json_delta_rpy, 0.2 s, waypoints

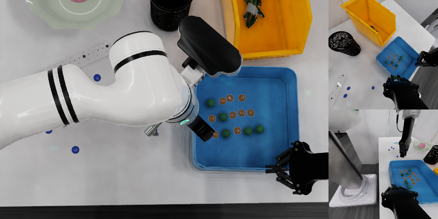R 218 -216 51, 2 67 -74, 100 -3 1, 3. L 293 -77 99, 3 -26 -97, -73 -67 16, 15. Camera 149 2 850, 22 -3 -98, -1 -100 3

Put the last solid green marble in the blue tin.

{"right": {"position": {"x": 0.2, "y": -0.2, "z": 0.1}, "rotation": {"roll": 0.0, "pitch": 0.0, "yaw": -0.1}, "grip": 0.00}, "left": {"position": {"x": -17.9, "y": -61.6, "z": -26.7}, "rotation": {"roll": -2.7, "pitch": 1.2, "yaw": 2.6}, "grip": 0.00}}
